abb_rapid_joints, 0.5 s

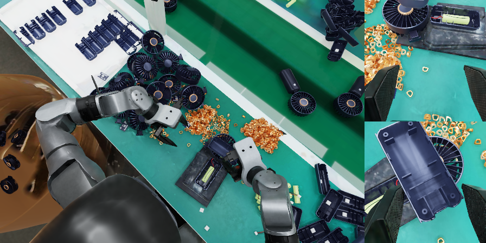R joints -56 -48 39 -13 42 62 33, 293 -38 94, 21 59 -78, 93 -36 -2, 54. L joints -17 72 -15 -23 -38 28 -52, 235 112 100, 20 -74 -65, -96 -27 2, 65. Camera 117 -10 708, 23 23 -95, 70 -72 0
T_ROB_R: MoveAbsJ [-56.3,-48.0,38.9,-12.8,42.4,62.2,33.2], vmax, fine, tool0;
T_ROB_R: g_MoveTo 54.2;
T_ROB_L: MoveAbsJ [-16.8,72.2,-15.0,-22.7,-38.3,27.8,-52.0], vmax, fine, tool0;
T_ROB_L: g_MoveTo 64.5;

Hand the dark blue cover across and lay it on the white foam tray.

T_ROB_R: MoveAbsJ [-57.3,-45.4,40.3,-16.1,42.6,63.9,32.0], vmax, fine, tool0;
T_ROB_R: g_MoveTo 15.3;
T_ROB_L: g_MoveTo 65.6;
